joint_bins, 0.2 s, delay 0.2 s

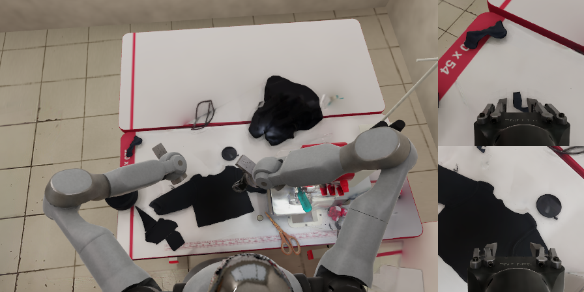R joints -139 -65 69 113 117 -21 21, 413 -51 74, 23 26 -94, 77 -63 2, 62. L joints 159 50 -82 -96 -154 -17 -55, 529 246 12, 39 22 -90, 51 -86 1, 37. Camera 40 39 1326, 39 -2 -92, -8 -100 -1

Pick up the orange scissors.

122 133 124 162 134 156 164 98 130 127 125 129 129 129 127 0
